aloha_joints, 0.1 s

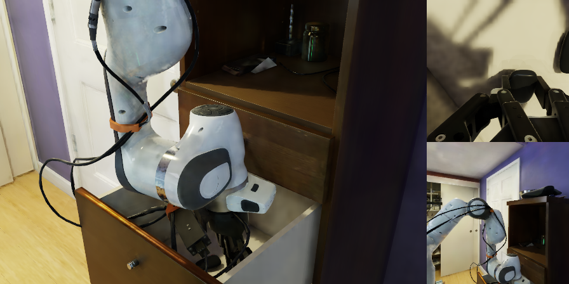R joints -12 39 -3 -131 -23 178 30, 511 -114 -94, 12 -8 -99, 35 94 -3, 32. Camera 28 -562 512, 61 65 -45, 73 -69 0
[-0.216, 0.688, -0.045, -2.291, -0.399, 3.102, 0.531, 0.37]

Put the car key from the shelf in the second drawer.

[-0.178, 0.697, -0.076, -2.290, -0.422, 3.135, 0.569, 0.00]
